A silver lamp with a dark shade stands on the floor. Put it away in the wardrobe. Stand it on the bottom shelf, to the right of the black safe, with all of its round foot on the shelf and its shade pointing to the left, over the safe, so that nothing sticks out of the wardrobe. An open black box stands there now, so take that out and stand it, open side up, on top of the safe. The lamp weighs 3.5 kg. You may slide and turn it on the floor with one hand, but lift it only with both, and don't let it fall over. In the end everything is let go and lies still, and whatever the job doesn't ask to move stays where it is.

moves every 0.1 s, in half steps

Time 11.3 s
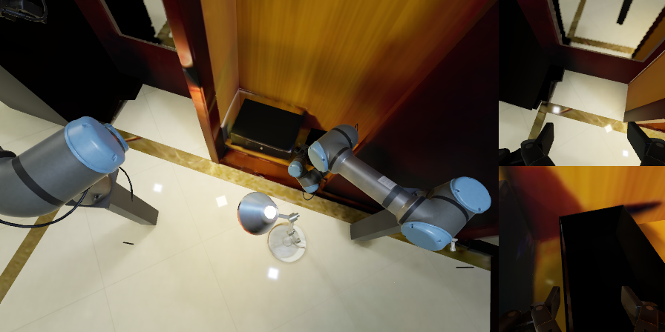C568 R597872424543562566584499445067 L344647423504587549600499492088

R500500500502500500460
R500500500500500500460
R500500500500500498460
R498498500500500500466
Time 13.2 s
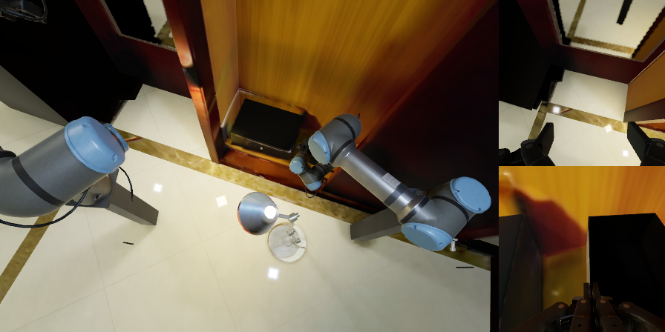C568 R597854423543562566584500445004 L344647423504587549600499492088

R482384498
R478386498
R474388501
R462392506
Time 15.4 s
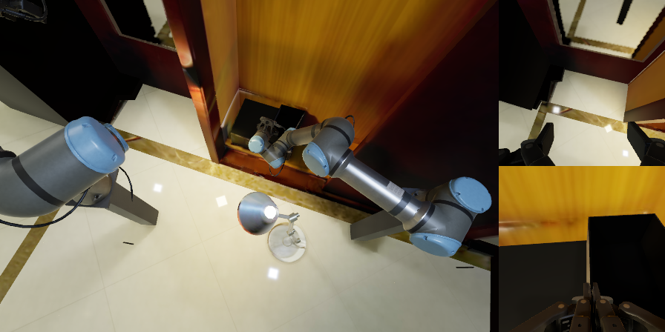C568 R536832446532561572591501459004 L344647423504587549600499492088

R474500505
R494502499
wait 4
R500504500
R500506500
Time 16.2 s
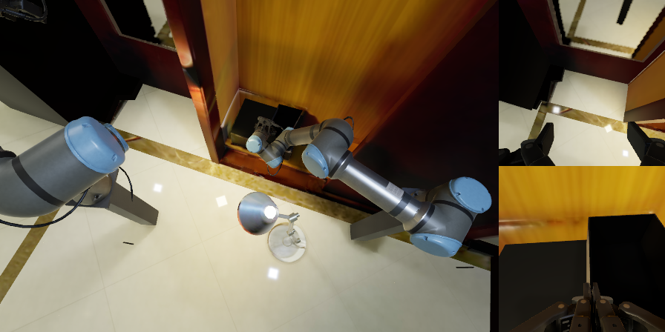C568 R534833446532561572591500460004 L344647423504587549600499492088

R500508500
R500508500
R500508500
R500506500
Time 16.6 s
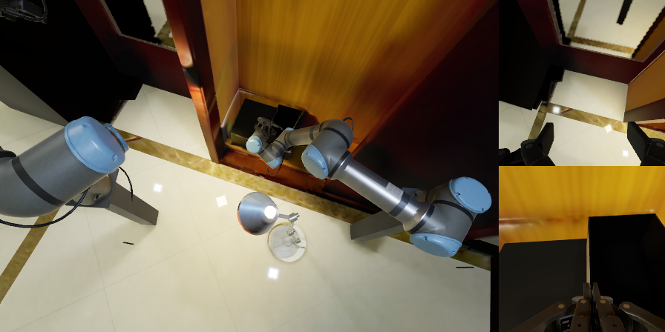C568 R534834446532561572591500460004 L344647423504587549600499492088

R500506500
R500506500
R500506500
R502506498
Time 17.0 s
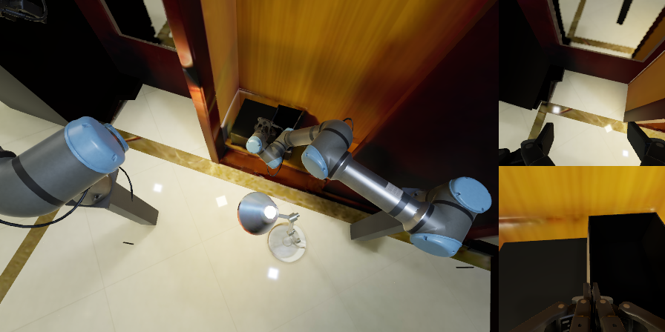C568 R534834446532561572591500460004 L344647423504587549600499492088

R502506500498498498496
R500508500
R500508500
R502508500
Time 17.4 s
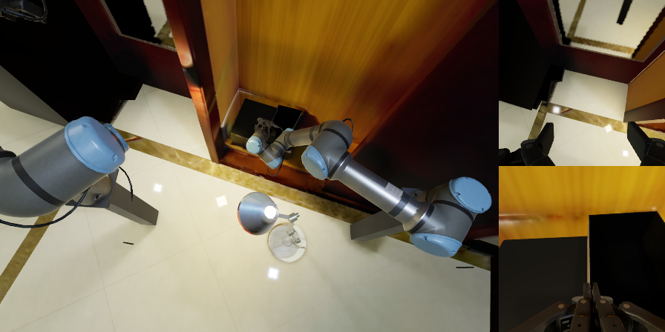C568 R534835446531562572592499460004 L344647423504587549600499492088

R502506500
R502504500
hold
hold
hold
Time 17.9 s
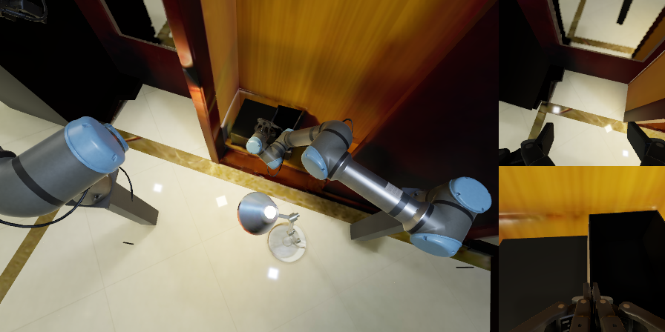C568 R534836445532562572592499460004 L344647423504587549600499492088

R500500502500500500540
R500500502500500500540
R500500502500500500540
R500502500500500500532
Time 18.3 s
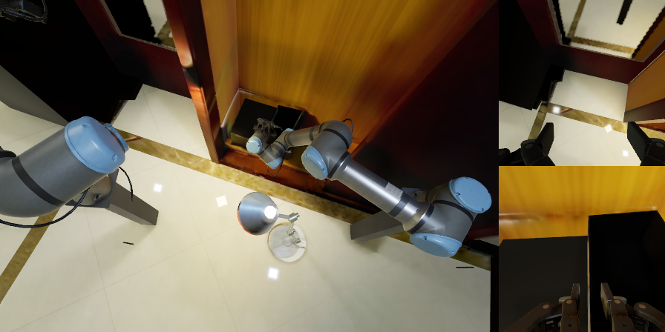C568 R534836446532562572592499460035 L344647423504587549600499492088

R500502500500500500519
R500502500500500500507
hold
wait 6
R500480496
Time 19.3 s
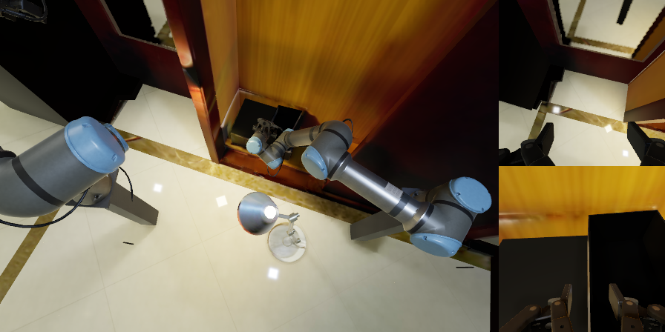C568 R534836446532562572592499460048 L344647423504587549600499492088

R497460492
R492426483
R483404476
R480398462502500500539
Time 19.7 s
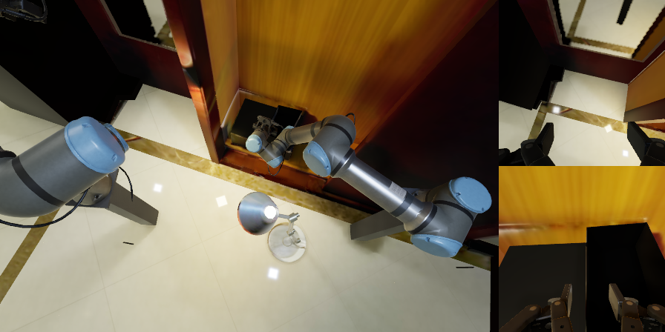C568 R534826443532562572592499460048 L344647423504587549600499492088

R476400456502500502539
R483438468500500502538
R491468487500500502526
R496494500500500500513
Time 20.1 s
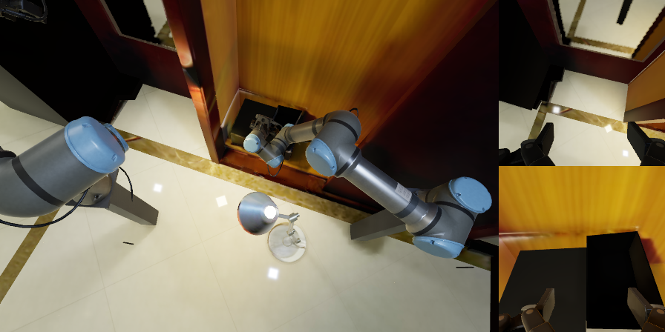C568 R531815437531562572592500460087 L344647423504587549600499492088

R498496500
hold
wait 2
L506502501
L520512504500504498500
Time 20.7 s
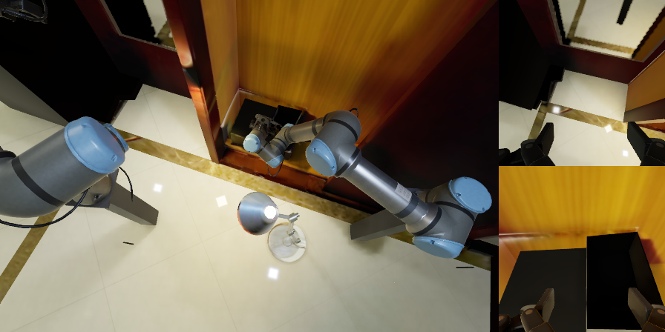C568 R531814437532562572592500460087 L345647423505587549600499492088

L545524508500508496500
L571540509499512494500
L597550508497516492500
L619562500497520492500
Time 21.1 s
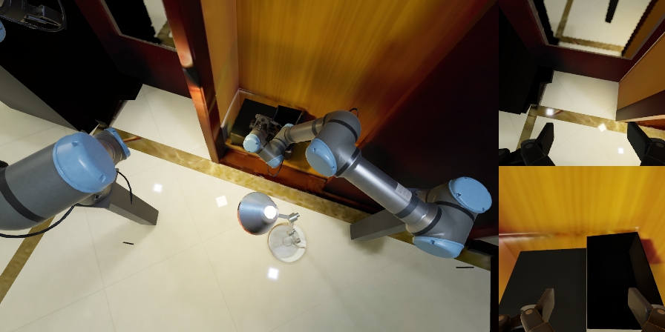C568 R531814437532562572592500460087 L358654424512587547599496484088

L638572492495522490500
L655582479495524490500
L667588461493526489500
L675594440493530491500
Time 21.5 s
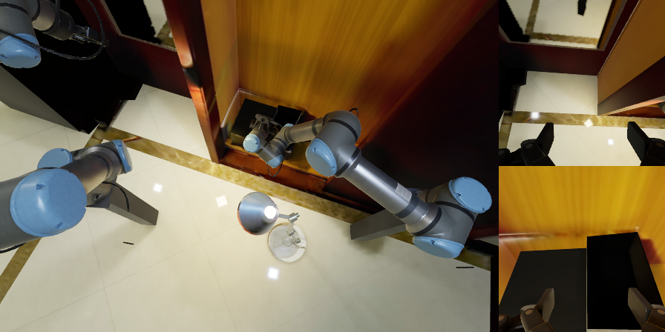C568 R531814437532562572592500460087 L386669419524588541594489469088

L677598418491530491500
L675600396491532491500
L664602375489530491500
L650602356489532491500
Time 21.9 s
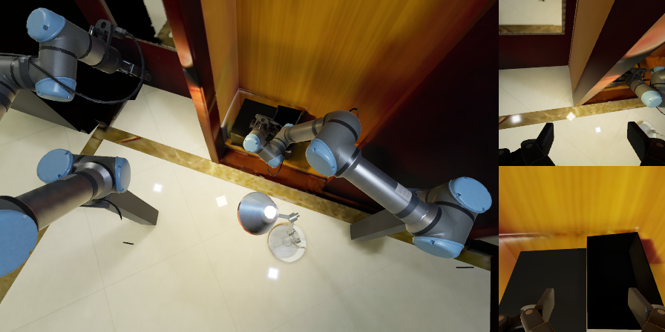C568 R531814437532562572592500460087 L416686400536588530586481452088

L633598342487530493500
L612596332487530495500
L592590330488528497500
L568586332490526497500
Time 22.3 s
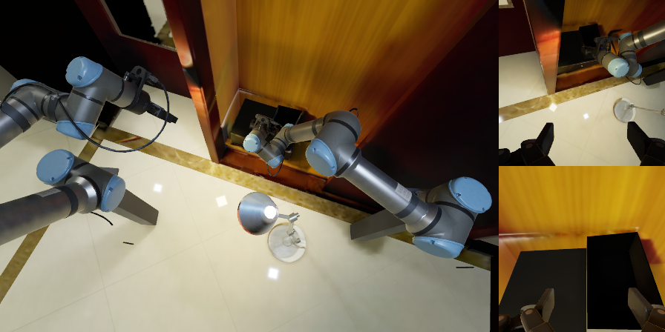C568 R531814437532562572592500460087 L436703371543589516575474439088

L548576340490524497500
L530568354490522499500
L517556372492520501500
L508546395494516501500
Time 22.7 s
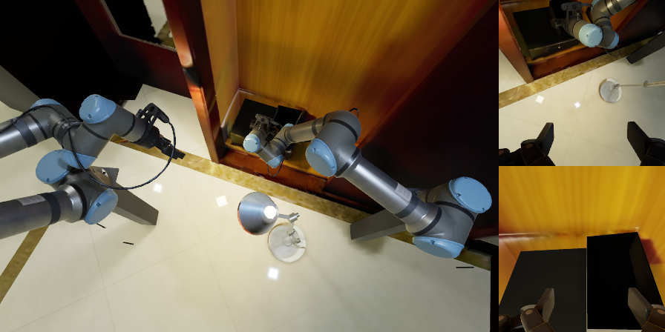C568 R531814437532562572592500460087 L442715345545589505566470431088

L500534422496510500500
L497522454496506500500
L498510480
L500502496
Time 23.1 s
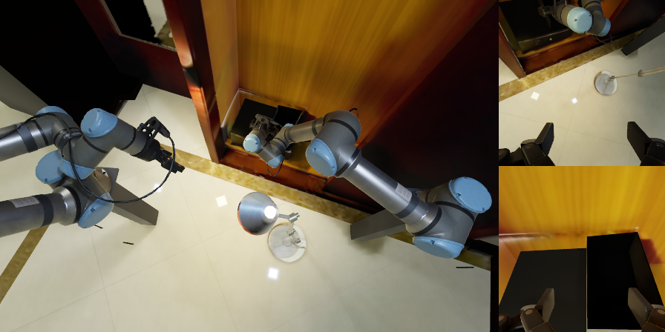C568 R531814437532562572592500460087 L442719337545589502564469429088

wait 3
L502500498
L506502495504506504500
L513504491509510505500
L521506484515518509500
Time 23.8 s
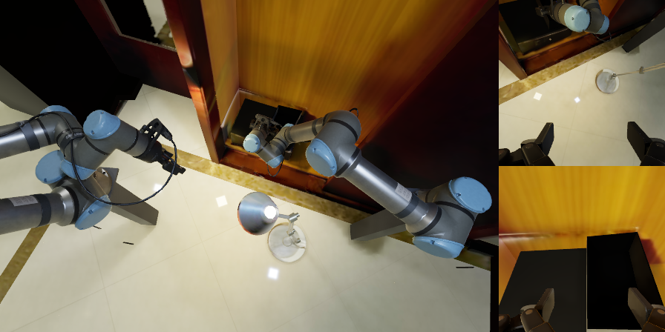C568 R531814437532562572592500460087 L443719336543590503561473426088

L530510477519522510500
L539512470525526512500
L550516461529528509500
L559518446533532507500
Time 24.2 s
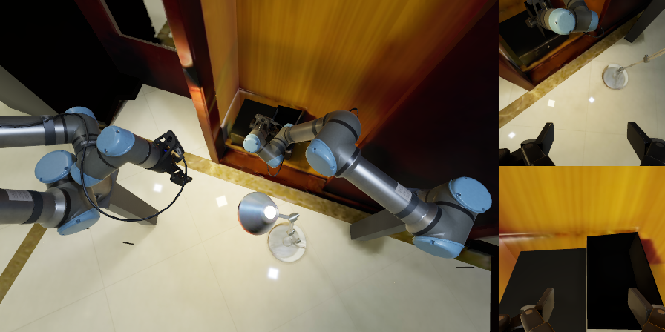C568 R531814437532562572592500460087 L450722330539592510549489414088

L567522429535534507500
L572524412536536502500
L572526396536536498500
L564530379536536494500
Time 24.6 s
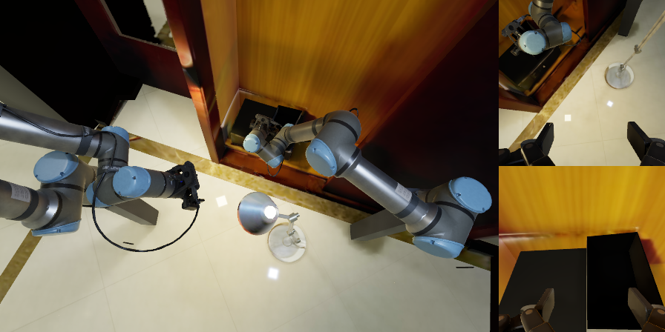C568 R531814437532562572592500460087 L463726314541588522529510405088

L555532364535534490500
L542534353535534486500
L527534349530532483500
L511534350526530483500
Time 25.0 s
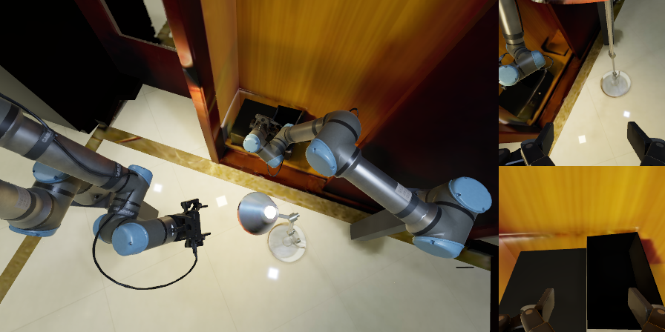C568 R531814437532562572592500460087 L470732288554579529510528405088

L498532360522526482500
L488530377519524484500
L482524397515518484500
L482518423509514489500
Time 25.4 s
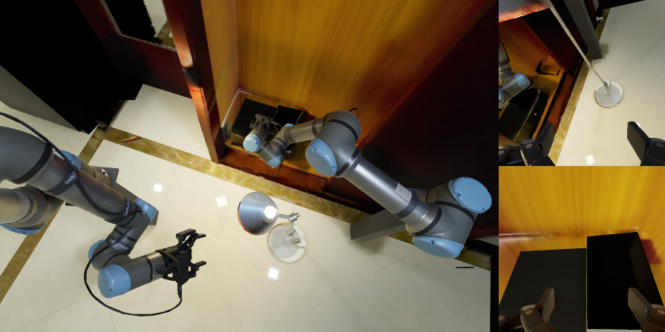C568 R531814437532562572592500460087 L467737266565570529500538408088

L487512453505508491500
L494506480
L500502496
hold
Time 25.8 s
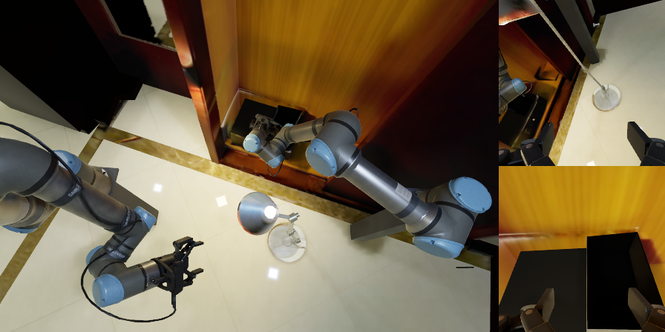C568 R531814437532562572592500460087 L466738262568568528499540408088

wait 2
R501500494498498498500
R508504477495494490500
R515508450488486481500
R526510423483476470500
R540510400476468462500
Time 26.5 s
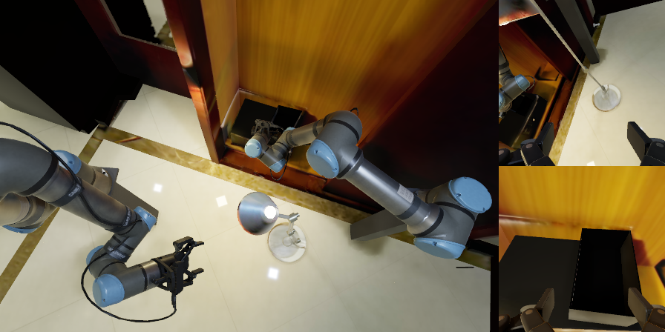C568 R534815428533563571594485470087 L466738262568568528499540408088

R554508378471462453500
R570506358467458447500
R585500345462454441500
R604494335460450438500
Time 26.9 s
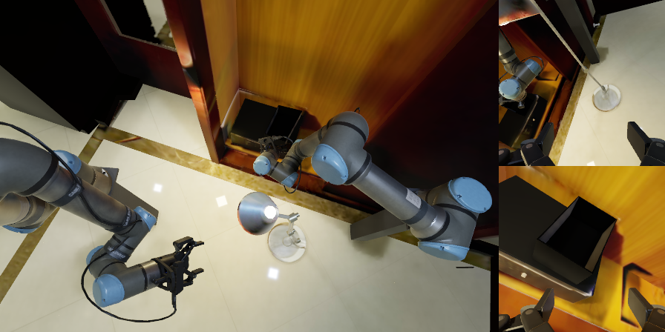C568 R548816402536566566587450502087 L466738262568568528499540408088

R620484331457446434500
R638476331457444434500
R650466334455444434500
R661458341455446434500
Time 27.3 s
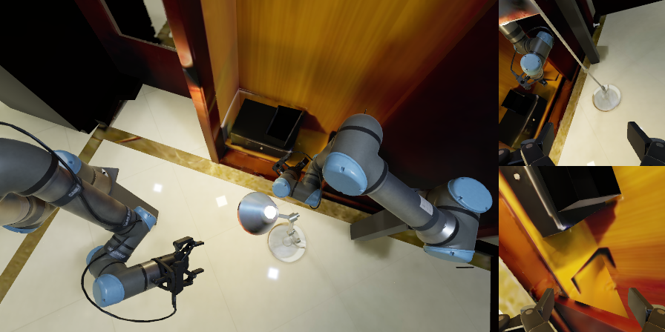C568 R573812372542567561552427544087 L466738262568568528499540408088

R664450353457448436500
R667446365458450440500
R661442381460456446500
R651442399465460449500
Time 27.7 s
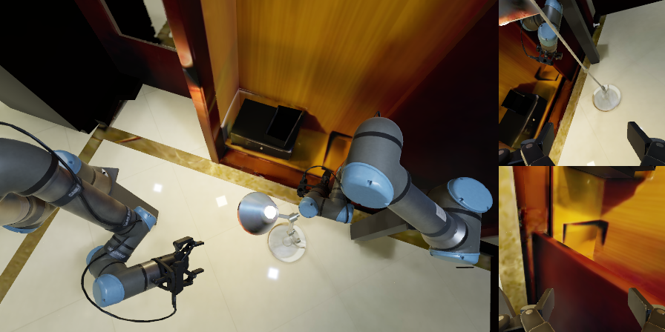C568 R602802348549565558507431572087 L466738262568568528499540408088

R634444416469466455500
R612452435474472464500
R584462453481480474500
R552478473488488485500
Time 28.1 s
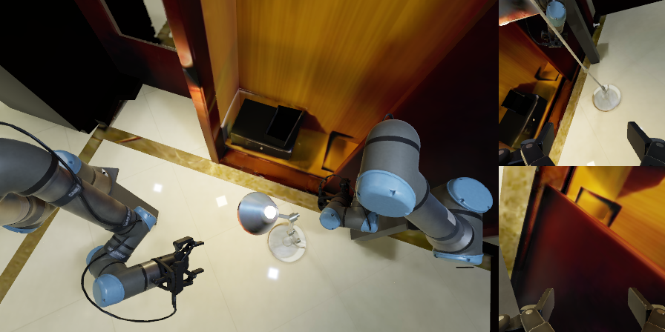C568 R622794337553563557481444581087 L466738262568568528499540408088

R523490488495494492500
R506498497
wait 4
R494504497498494496500
R474510484493480489500
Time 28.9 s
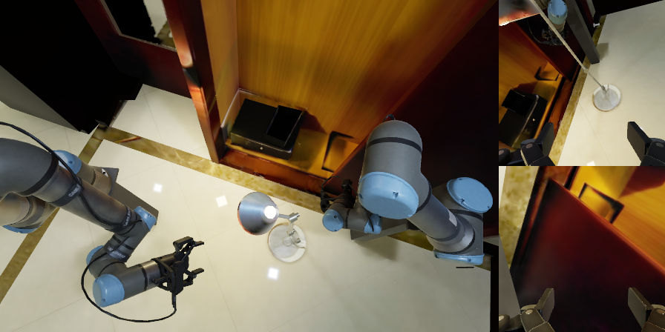C568 R623793335553562557476447581087 L466738262568568528499540408088

R448522463485458475500
R421532437480436460500
R407538413477420448500
R398540388476408438500
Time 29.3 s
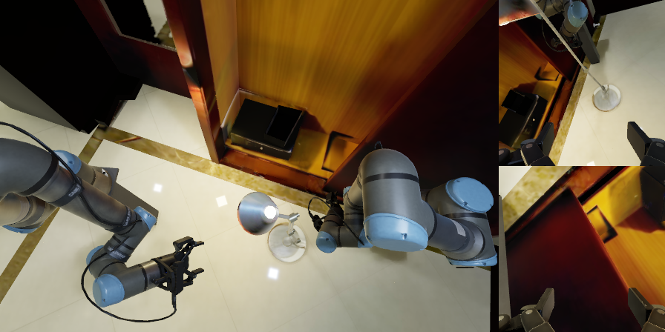C568 R609799324543558569434467568087 L466738262568568528499540408088

R404538365479404432500
R414536346485402427500
R431532336493408428500
R452528338497416434500
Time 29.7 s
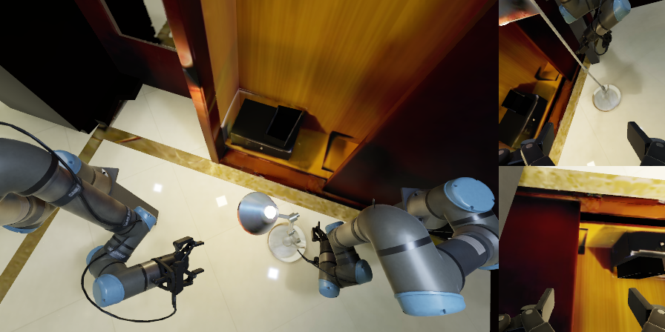C568 R594805296521550584402510518087 L466738262568568528499540408088

R471522354502428443500
R486514385504444455500
R495508426503464472500
R499504468501484486500
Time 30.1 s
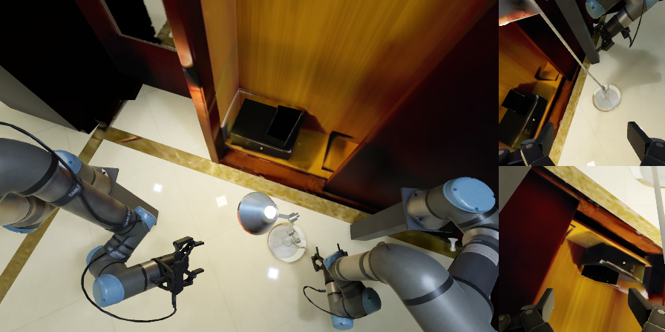C568 R591807277505546589407534487087 L466738262568568528499540408088

R501502494
hold
hold
hold
R478508500500500502500
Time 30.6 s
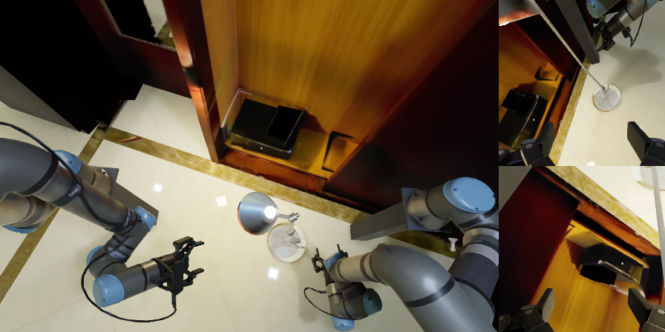C568 R591807277504546589407535486087 L466738262568568528499540408088

R422524502503498508500
R354540507505494514500
R315548518510492515500
R324542526510492515500
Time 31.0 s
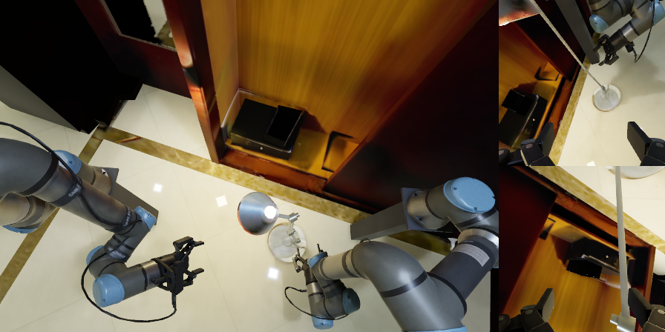C568 R570813278499543590406530485087 L466738262568568528499540408088

R374528523509494511500
R441512512505498506500
R484504504
hold
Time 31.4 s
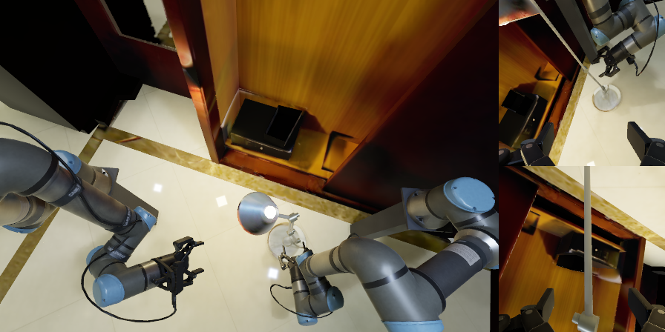C568 R554816281495540592405526484087 L466738262568568528499540408088

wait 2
L508500499500498500500
L536502498497490494500
L574504497497480488500
L612510499494470480500
